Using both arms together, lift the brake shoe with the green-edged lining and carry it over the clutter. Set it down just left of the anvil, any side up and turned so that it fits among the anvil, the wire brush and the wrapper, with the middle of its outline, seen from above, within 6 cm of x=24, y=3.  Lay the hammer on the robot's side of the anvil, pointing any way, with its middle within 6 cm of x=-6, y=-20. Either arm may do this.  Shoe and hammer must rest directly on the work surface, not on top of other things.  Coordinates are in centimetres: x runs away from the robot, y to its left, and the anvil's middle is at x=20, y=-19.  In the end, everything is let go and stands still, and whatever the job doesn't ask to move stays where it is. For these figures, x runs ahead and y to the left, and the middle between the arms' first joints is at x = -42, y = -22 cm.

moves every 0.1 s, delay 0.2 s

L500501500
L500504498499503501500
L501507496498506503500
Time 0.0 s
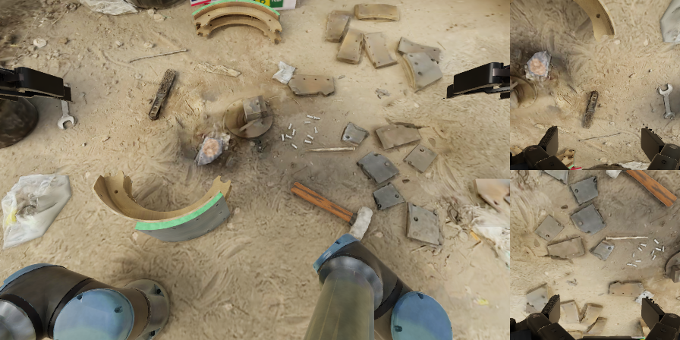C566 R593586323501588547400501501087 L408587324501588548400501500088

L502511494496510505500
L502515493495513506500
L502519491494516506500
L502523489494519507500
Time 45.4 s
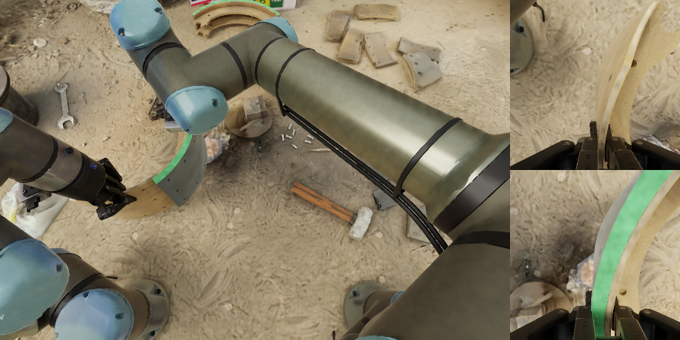C566 R460636342499599516401500489018 L429636292515599504465501594007

R500497513 L502497512
R500498509 L501498508
R500498509 L501498508
R499498510 L501498508
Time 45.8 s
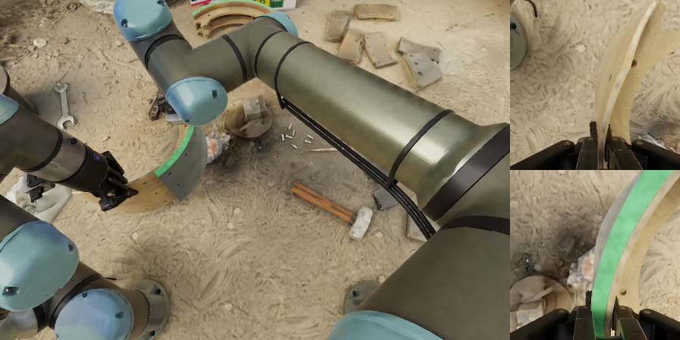C566 R460636346499599516401500489018 L429636296515599504465501594007

R499498510 L501498509
R499497509 L501497508
R500496508 L501496507
R500495509 L501496508
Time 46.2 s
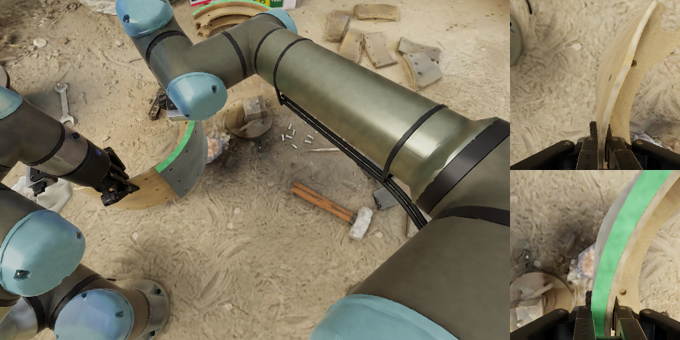C566 R460636348499599515401500489018 L429636299515599504465501594007

R500496507 L501497507
R500495509 L501495509
R500493511 L500493510
R500492513 L500492513
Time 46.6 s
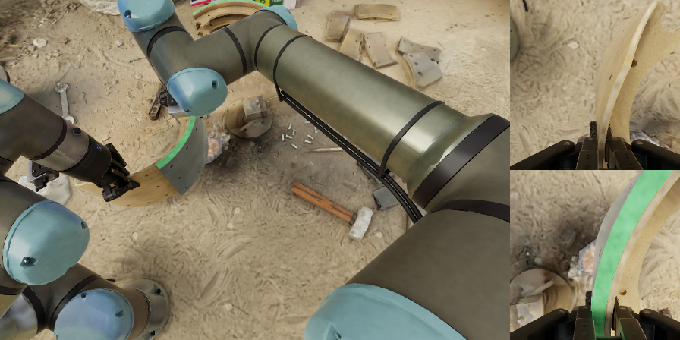C566 R460636350499599516401500489018 L429636301515599504465501594007

R500492513 L500492512
R500494509 L501494509
R499496505 L501496504
R500499502 L501499501
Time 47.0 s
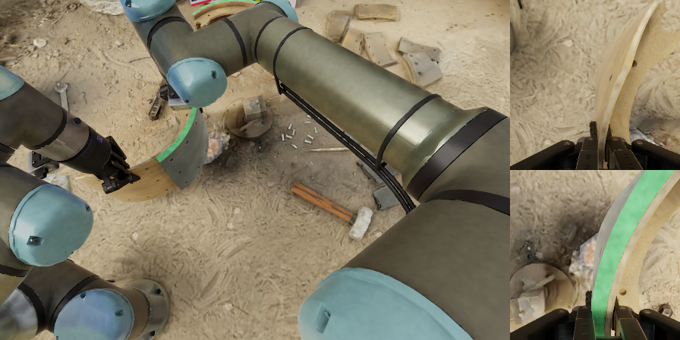C566 R460634353499599516401500489018 L429634304515599504466501594007

R500499502 L501499501
R500500500 L500500500
L500500500
hold
R499497502 L500498501
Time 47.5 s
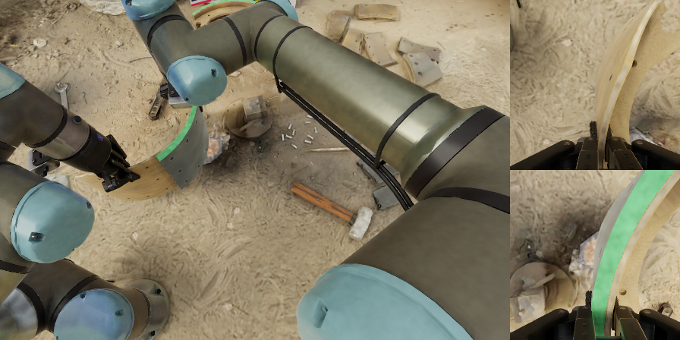C566 R460635354499599515401500489018 L429634305515599504465501594007

R499497501 L500498501
R499497501 L500498501
R500497501 L501498501
R500496502 L501498501
R500496502 L501498501
R500496501 L500498501
R499496501 L500498501
R499497501 L500498501
R499497501 L501498501
R500497502 L501498501
R500497502 L501498501
R499497501 L500498501
R499497501 L500498501
R499497501 L500498501
R499497501 L501498501
R499497501 L501498501
R499497501 L500498501
R499497501 L500498501
R500497505 L500497505
R500497509 L501498509
R500498513 L501498513
R500500513 L501499512
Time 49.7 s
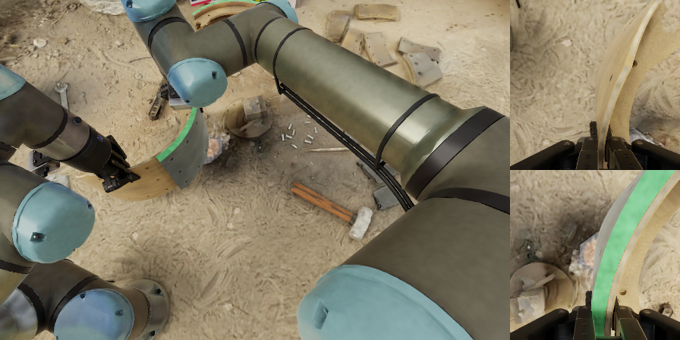C566 R460635355498599516401500489018 L429634305515599504466501594007

R500501513 L501499512
R501501512 L501499512
R501501512 L501499512
R501500513 L501498513
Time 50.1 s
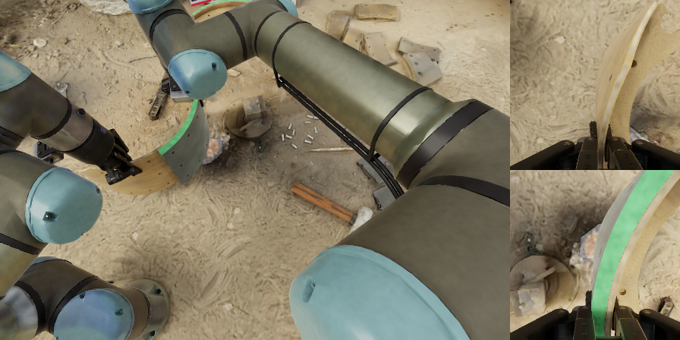C566 R460635359498599516401500489018 L430635309515599504465501594007

R500500513 L501498513
R500501513 L501499513
R500501512 L501499512
R500501512 L501499512
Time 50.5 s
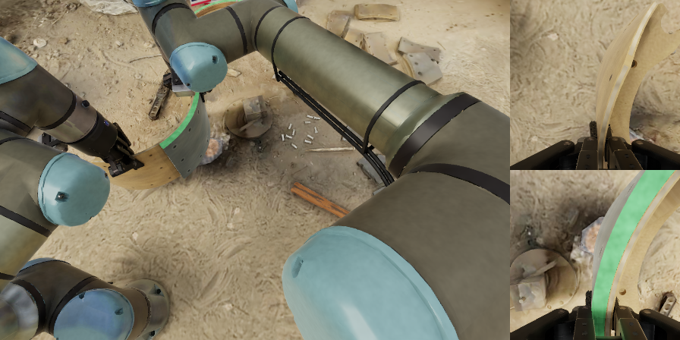C566 R461635363498599516401500489018 L430635314515599504465501594007

R501500512 L501498512
R501500513 L501498512
R501500513 L501497513
R500500513 L501497513
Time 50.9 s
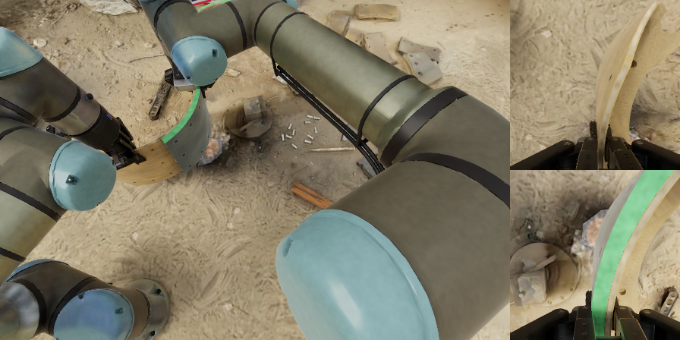C566 R461635367498599516401500489018 L430636318515599504465501594007

R501500512 L501498513
R501500512 L501498512
R501500512 L501498512
R500500512 L500497513
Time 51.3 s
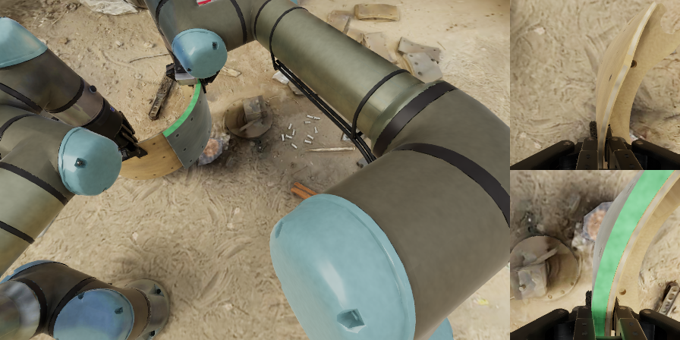C566 R461635371498599516401500489018 L430636322515599504465501594007

R501500513 L500497513
R501500513 L500497513
R501500512 L501498513
R501500513 L501498513
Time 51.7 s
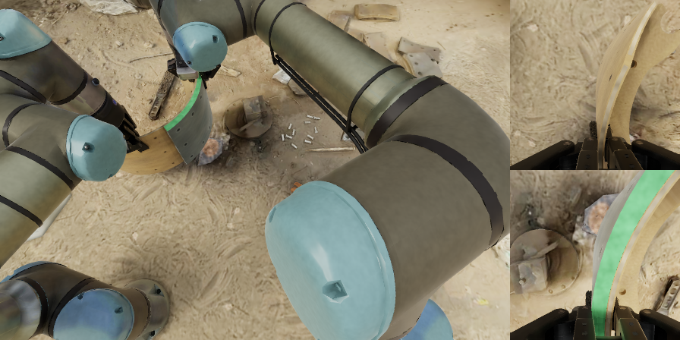C566 R461635375498599516401500489018 L430636326515599504465501594007

R501500512 L501498512
R500499512 L500497512
R501500512 L500497512
R501500513 L500497513
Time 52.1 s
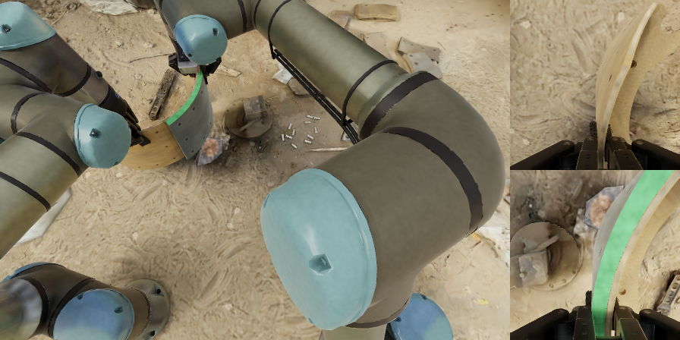C566 R461635379498599516401500489018 L431636330515599504465501594007

R501500513 L501498513
R501500513 L501498513
R501500513 L501497513
R501500512 L500497512
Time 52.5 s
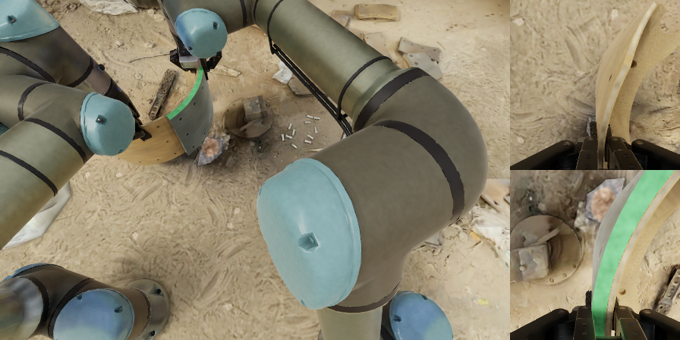C566 R461635383498599516401500489018 L431636333515599504465501594007

R501499512 L500497513
R501500512 L501498513
R501500513 L501497513
R501500512 L500498512
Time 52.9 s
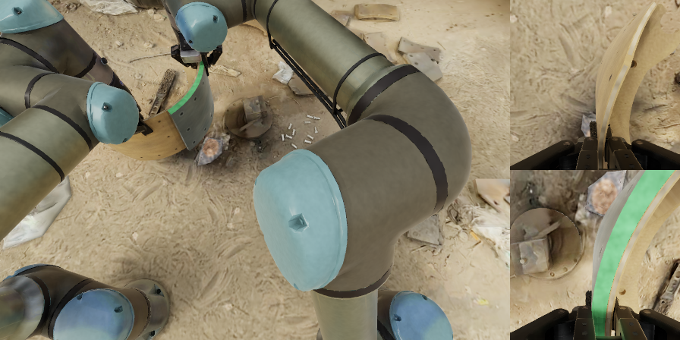C566 R462635388498599516401500489018 L431636338515599504466501594007

R500499512 L500497513
R501500513 L500498513
R501500513 L501497513
R501500512 L500498512
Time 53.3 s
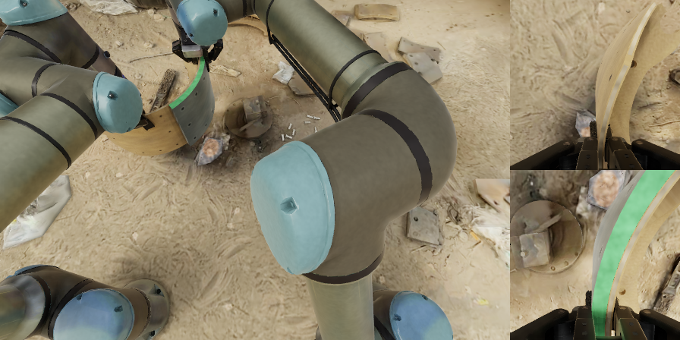C566 R462635392498599516401500489018 L431636342515599504466501594007

R501499512 L501497513
R501500512 L500497513
R501500513 L501497513
R501500512 L500497512
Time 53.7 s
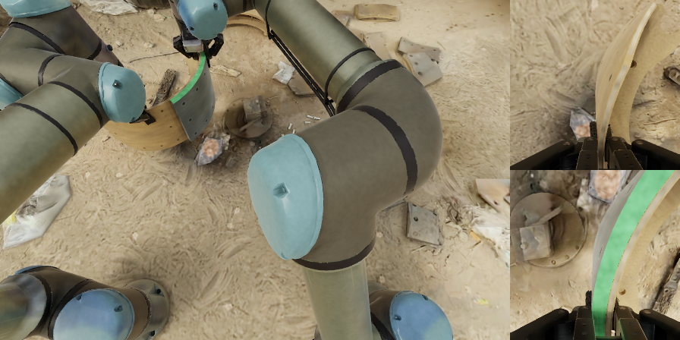C566 R462635396498599516401500489018 L431636346515599504466501594007

R501500512 L500497513
R501500512 L500497513
R501500513 L500498513
R501500512 L500498513
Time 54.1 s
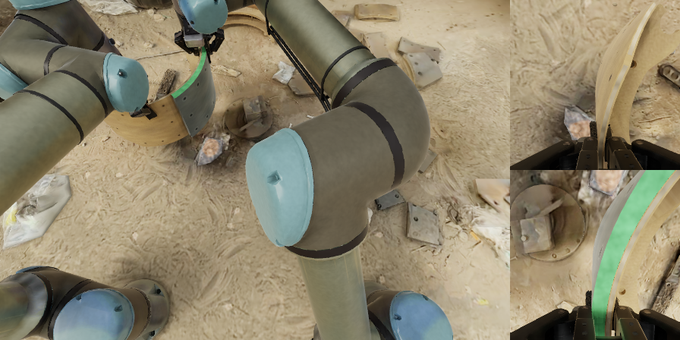C566 R462635400498599516401500489018 L431636350515599504466501594007

R501500513 L500498513
R501501512 L501498512
R501501512 L500499512
R501502512 L501499512
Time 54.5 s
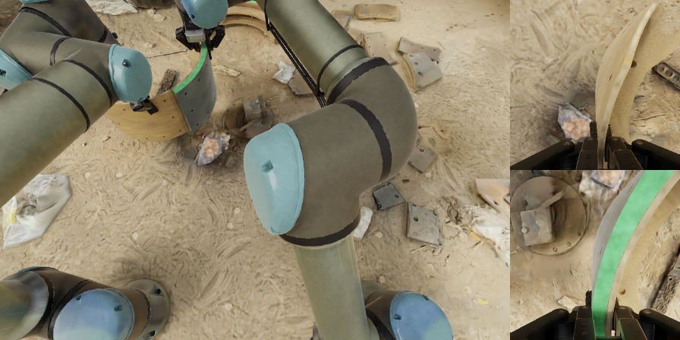C566 R462635404498599516401500489018 L431636354515599504466501594007

R501503512 L500500513
R501504512 L500501512
R501504508 L500501508
R501504507 L500501507
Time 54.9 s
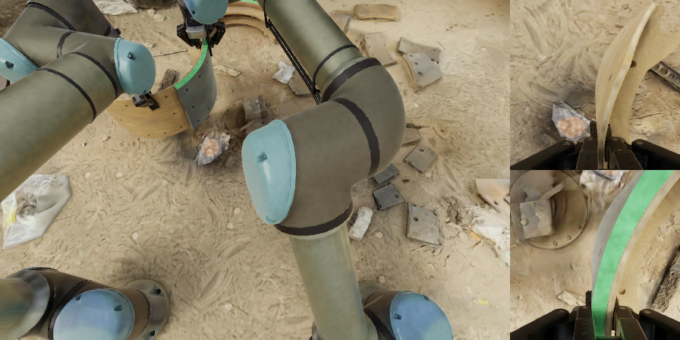C566 R462636408498599516401500489018 L432637358515599504465501594007

R502504507 L500501507
R501505507 L500502508
R501504507 L500502507
R501505506 L500502507
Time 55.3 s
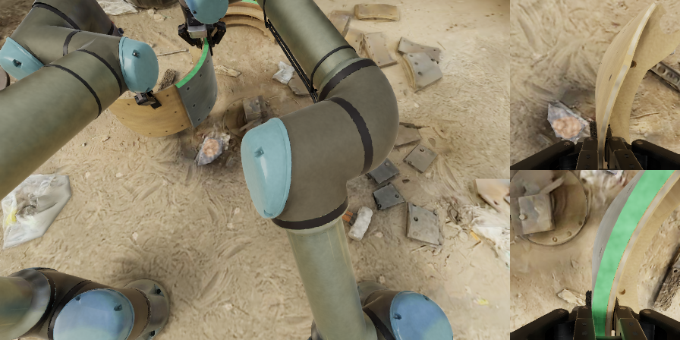C566 R462638410498599516401500489018 L432639361515599504465501594007

R501504506 L500501507
R501505505 L500502506
R501504505 L500502505
R501505505 L500502505
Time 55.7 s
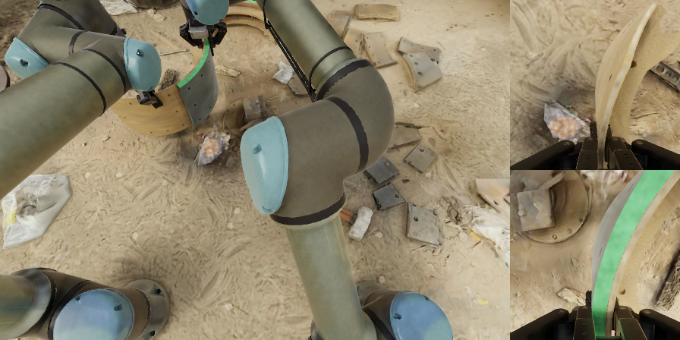C566 R463640412498599516401500489018 L432641363515599504466501594007

R501505504 L499502504
R500506503 L499503503
R500505503 L499503503
R501506502 L500503502
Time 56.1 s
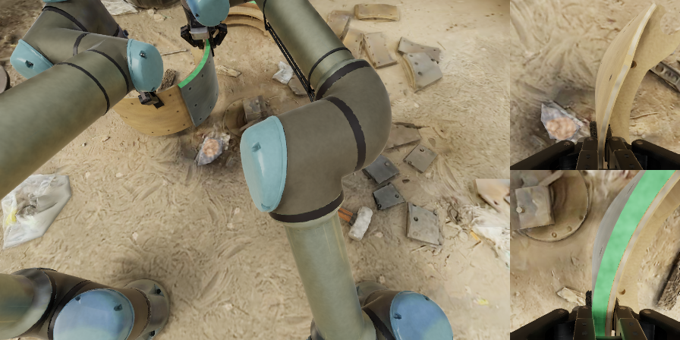C566 R463641413498599516401500489018 L432642364515599504466501594007

R501505502 L500502502
R501505502 L500502502
R501504502 L500502502
R501506501 L500503501
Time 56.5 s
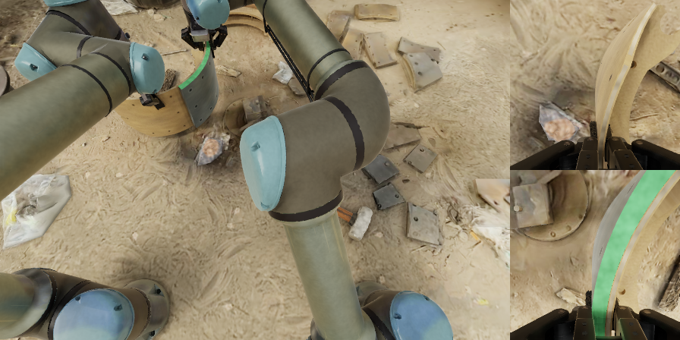C566 R463643414498599516401500489018 L432644364515599504465501594007

R501506501 L500503501
R501506501 L499502501
R501504501 L500502501
R501505501 L499503500
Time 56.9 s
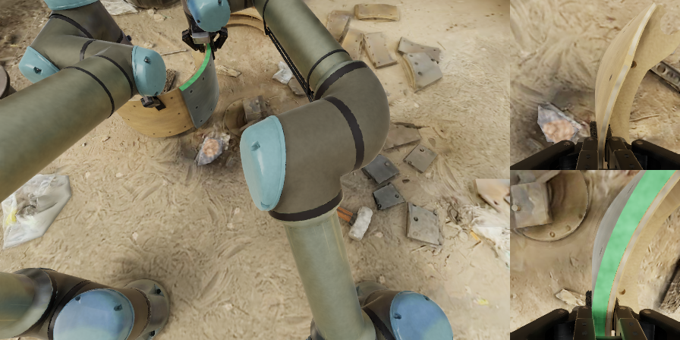C566 R463645414498599516401500489018 L432646364515599504465501594007

R501505501 L500503501
R500504501 L500502501
R501504501
R501503501 L500500501
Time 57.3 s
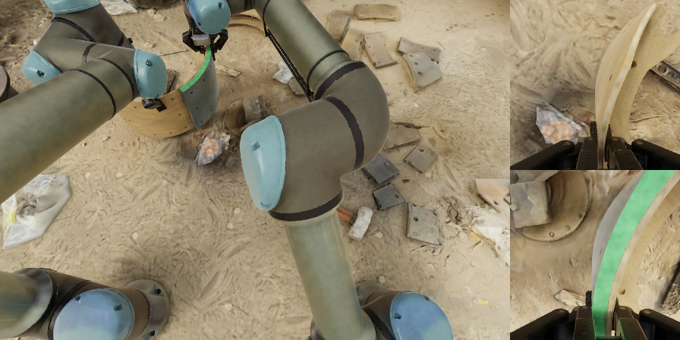C566 R463646414498599516401500489018 L432647364515599505466501594007

R501502501
R501502501 L500500501
R500500500 L500500500
hold
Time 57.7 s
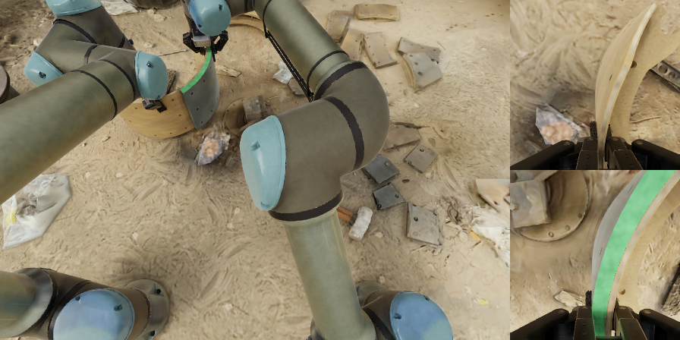C566 R463647414498599516401500489018 L432648364515599504466501594007

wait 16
R500502500 L500501500
R500503500 L500502500
R500505500 L500503500
R500503501
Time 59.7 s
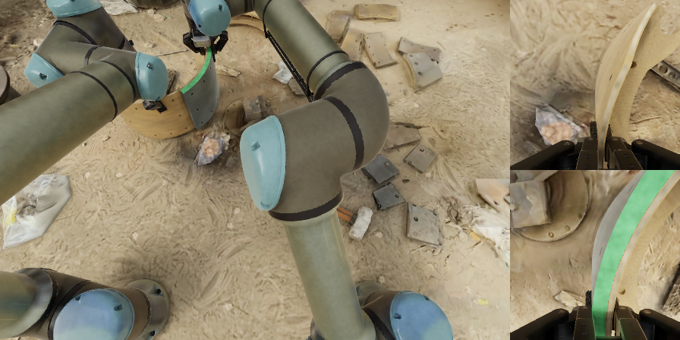C566 R463647414498599516401500489018 L432648364515599505465501594007

R501504501 L500502501
R501503501 L500502501
R501504500 L500503501
R501504500 L500503500
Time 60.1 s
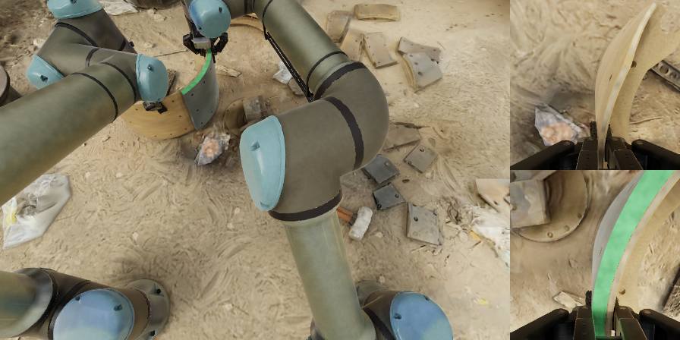C566 R463648414498599516401500489018 L432649364515599505465501594007

R501504500 L500503501
R501503501 L500502501
R501503501 L500502501
R500504500 L500502501
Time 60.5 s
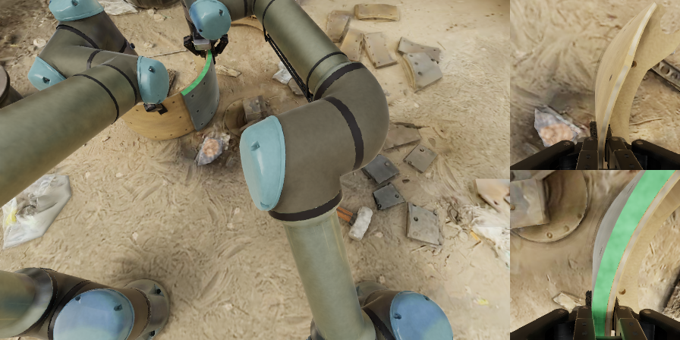C566 R463649414498599516401500489018 L432650364515599505465501594007

R501504500 L500502500
R501504500 L500502500
R500504500 L500502500
R500503501 L500502501
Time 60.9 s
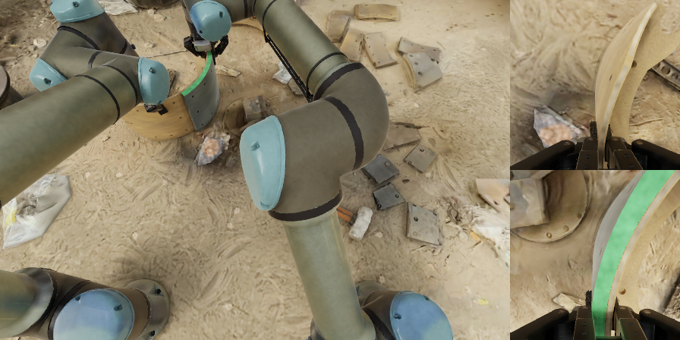C566 R463650414498599516401500489018 L432651364515599505465501594007

R501503501
R501504500
R501504500 L500502500
R501503500
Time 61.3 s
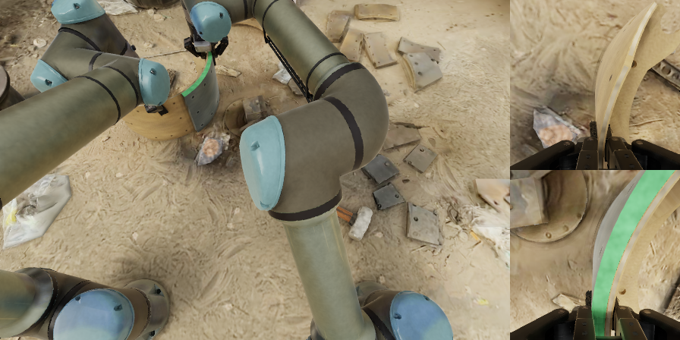C566 R463651414498599516401500489018 L432651364515599505465501594007

R501503499
R501503499
R501503499
R501503499
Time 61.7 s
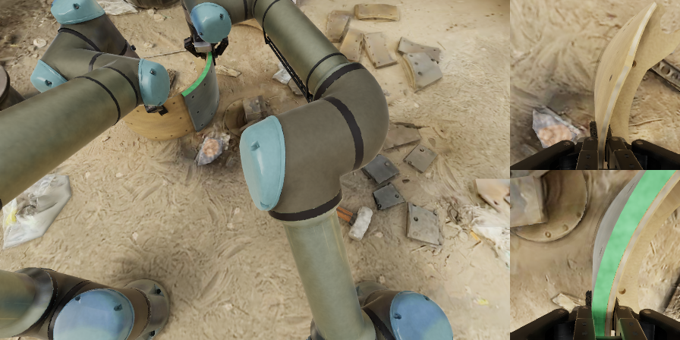C566 R463651414498599517401500489018 L432651365516599505465500594007

R501503499
R501503499
R501503499
R501503499499500500529 L500501500499500500529
R501503499499500500529 L500501500499500500529
R501503499499500500529 L500501500499500500529
R501504499499500500519 L500502499500500500516
R501504498499500500506 L500502500
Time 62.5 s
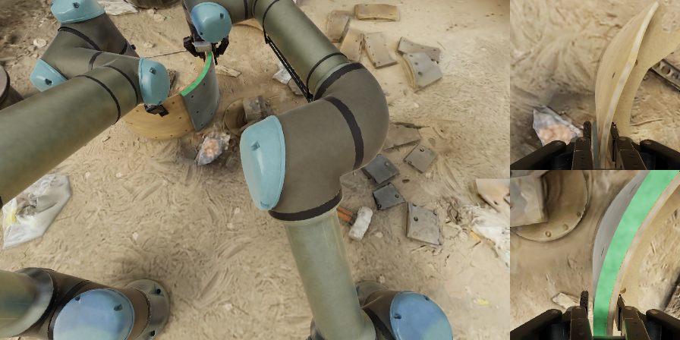C566 R463651414498599517401500489035 L432651365516599505465501594027

R501504499
R500503498
R500503499
R500503499
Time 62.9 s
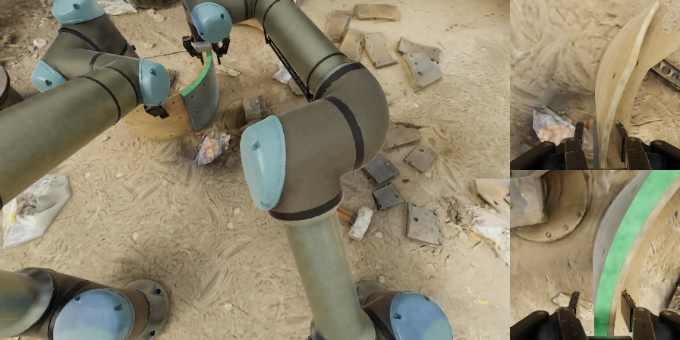C566 R463651414498599517401500489048 L432651365516599505465501594036

R500503499
R500503499
R500504498
R500494497499500499507 L499490499500500500510
R501484495500500499507 L497480499500500500510
R501468494500500500519 L495466498500500500525
R500462492500500500512 L493460498500500500516
R500457492499500500523 L493455497500500500530
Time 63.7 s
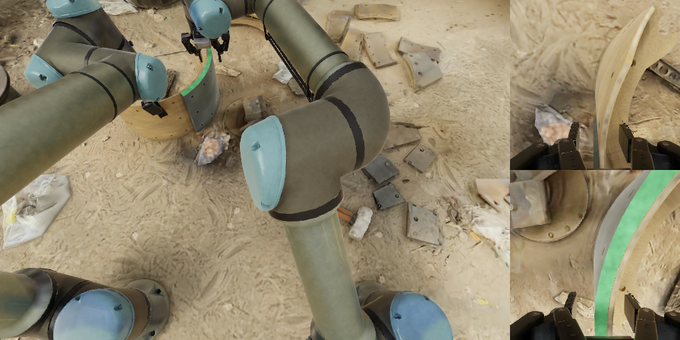C566 R463647413498599516401500489055 L431647364516599505465501594046

R500457492500500500512 L493455497500500500517
R500463492500500500519 L494461498500501500524
R500469493500500500507 L494468498500501500511
R500483496499500500507 L497482499500500500509
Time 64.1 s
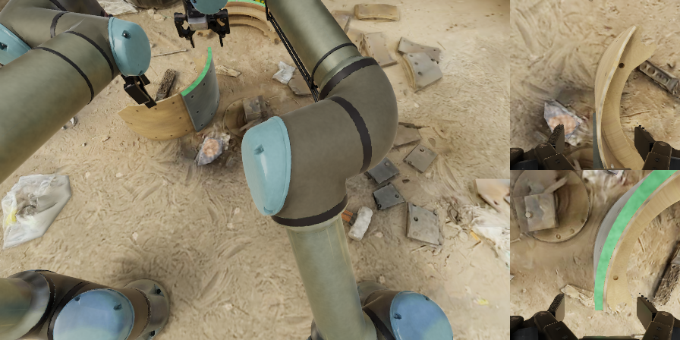C566 R463632411498599516401500489079 L429632364516599505465501594077

R500493498 L499492499
hold
R500504499
R500504500
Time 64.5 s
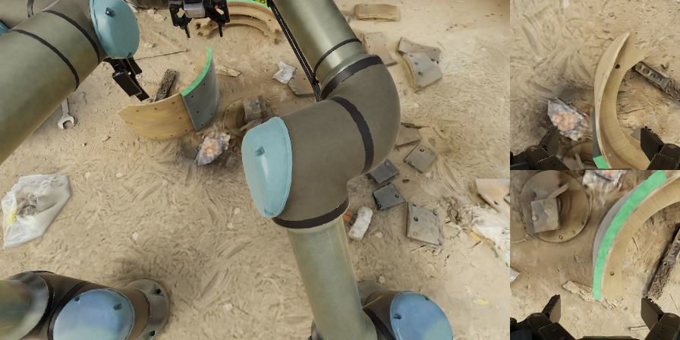C566 R463625410498599516401500489086 L428626363516599504465501594087

R500504500
R500504500
R500504500
R500504500
R500502499
R500501499
hold
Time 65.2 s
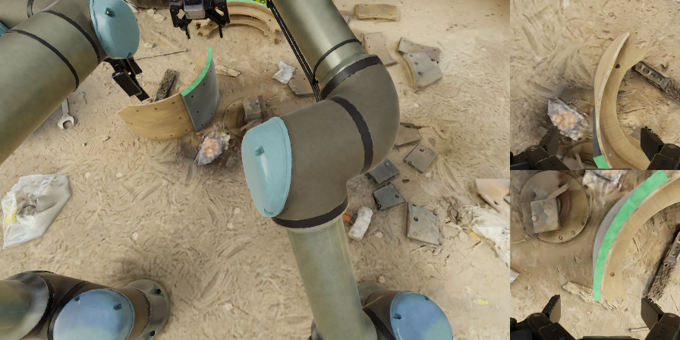C566 R463625410498599516401500489086 L428626363516599505465501594087

hold
R502500500
R509498500500498499500
R520494499500497499500
R532489497500495499500
R543487495500494498500
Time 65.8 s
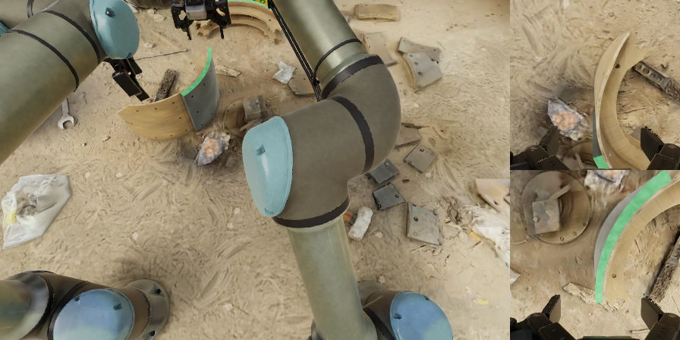C566 R465626410498599515401500488086 L428626363516599505465501594087

R552486492499493498500
R561486487499492497500
R568486481498491498500
R573488474498489497500
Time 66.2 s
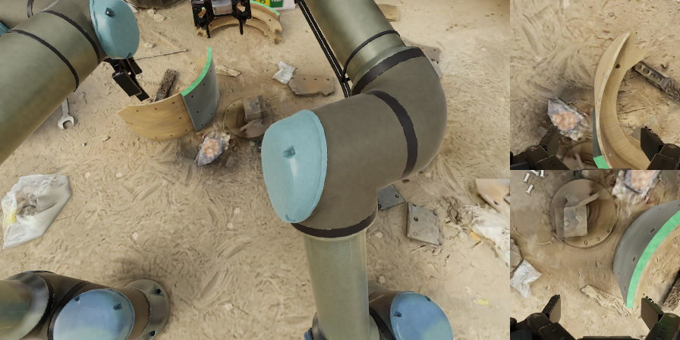C566 R481622407500599514402502480086 L428626363516599505465501594087

R576490468498488498500
R578493459498487497500
R579497451498487498500
R577502443498487497500
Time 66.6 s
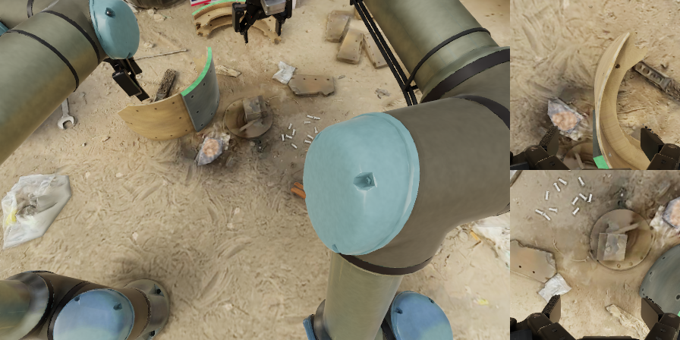C566 R507618398501599511406505467086 L428626363516599505465501594087

R574508437497487498500
R569513430497486498500
R564519425497486499500
R556524420498486499500
